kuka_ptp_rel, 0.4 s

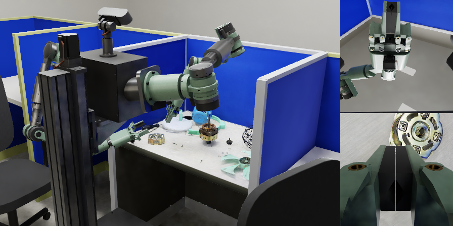R joints 9 91 -18 -58 131 57 -87, 400 73 148, -18 33 -93, 55 81 18, 0. L joints 110 110 -83 -79 -149 55 -10, 308 144 119, 76 -54 37, 54 83 10, 75. Camera -1035 -1150 871, 72 61 -34, 65 -76 0

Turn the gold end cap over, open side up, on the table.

R: PTP_REL {A1 -1.91, A2 3.50, A3 -0.25, A4 5.55, A5 0.35, A6 0.64, A7 2.71}
R: GRIP(24.2)
